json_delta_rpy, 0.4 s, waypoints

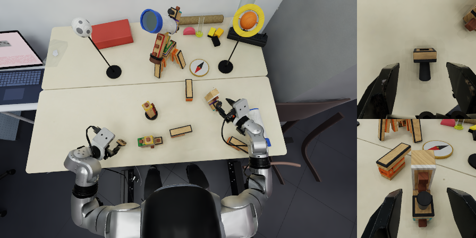R 361 -194 101, 81 48 -33, 51 -86 1, 48. L 221 260 70, 37 -25 -89, -62 -78 -4, 51. Camera 138 0 703, 27 -1 -96, -5 -100 0

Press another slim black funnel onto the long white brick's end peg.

{"right": {"position": {"x": 2.3, "y": 0.5, "z": 0.5}, "rotation": {"roll": 0.5, "pitch": 0.1, "yaw": 0.0}}, "left": {"position": {"x": -1.9, "y": -1.6, "z": -16.4}, "rotation": {"roll": -1.6, "pitch": 1.5, "yaw": 1.0}}}
